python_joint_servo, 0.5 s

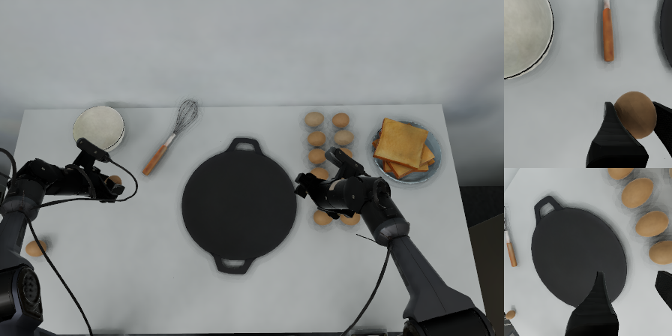R joints 12 89 -59 20 45 31, 327 -174 133, 25 31 -92, -46 -80 -40, 59. L joints 14 103 -66 -33 51 65, 378 294 96, 25 -34 -91, -57 -81 15, 41. Camera 67 -48 985, 36 1 -93, -2 -100 -1
right.servo_j([0.208, 1.561, -1.027, 0.348, 0.786, 0.538])
right.gripper.move(0.059)
left.servo_j([0.246, 1.799, -1.158, -0.570, 0.893, 1.140])
left.gripper.move(0.041)

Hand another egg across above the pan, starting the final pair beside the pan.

right.servo_j([0.291, 1.794, -1.341, 0.726, 1.026, 0.999])
right.gripper.move(0.064)
left.servo_j([-0.102, 1.693, -0.894, -1.199, 0.676, 0.732])
left.gripper.move(0.036)
